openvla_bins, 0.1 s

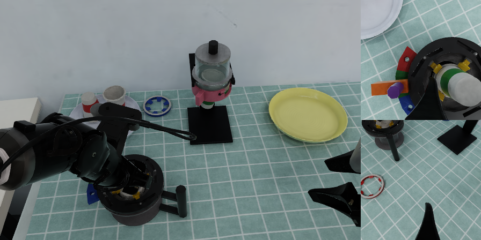R 225 92 467, -56 15 82, 61 -59 53, 60. L -101 101 566, 20 30 93, 93 25 -28, 55. Camera 586, -4 -68 -73

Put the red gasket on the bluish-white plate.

128 128 128 128 128 128 154 127 128 128 128 128 128 143
